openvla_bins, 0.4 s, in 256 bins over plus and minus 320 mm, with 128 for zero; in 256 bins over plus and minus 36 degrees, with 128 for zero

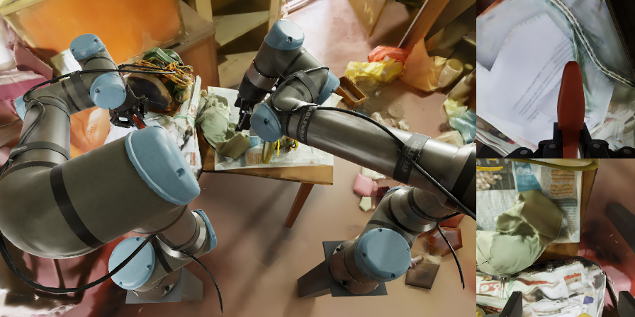R -2 -122 849, -33 47 82, 3 87 -49, 87. L -327 -112 936, 11 49 86, 68 -67 29, 18. Camera 931, -2 -49 -87

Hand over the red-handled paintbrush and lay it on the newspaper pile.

128 128 128 128 128 128 255 113 135 131 134 144 149 1
